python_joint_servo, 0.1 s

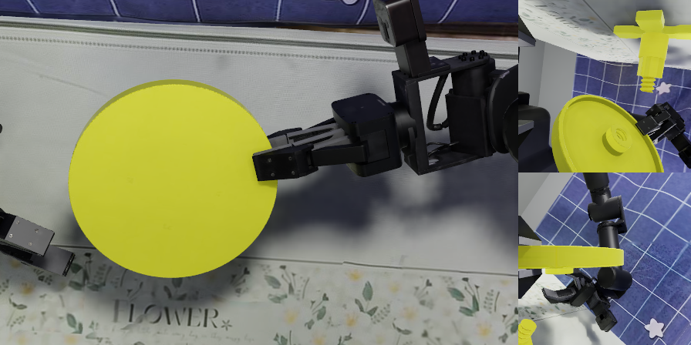R joints -35 -38 55 -89 -73 38 57, 339 17 187, -26 97 0, 58 15 -80, 21. L joints -45 51 -83 -61 67 55 -100, 262 239 101, -32 -94 6, 14 2 99, 69. Camera 155 26 840, 25 0 -97, -1 -100 0
right.servo_j([-0.619, -0.658, 0.968, -1.546, -1.282, 0.670, 0.991])
right.gripper.move(0.021)
left.servo_j([-0.789, 0.898, -1.456, -1.061, 1.166, 0.952, -1.754])
left.gripper.move(0.069)

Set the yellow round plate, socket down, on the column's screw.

right.servo_j([-0.581, -0.650, 0.924, -1.515, -1.400, 0.770, 0.914])
right.gripper.move(0.000)
left.servo_j([-0.787, 0.903, -1.450, -1.063, 1.167, 0.953, -1.751])
left.gripper.move(0.070)
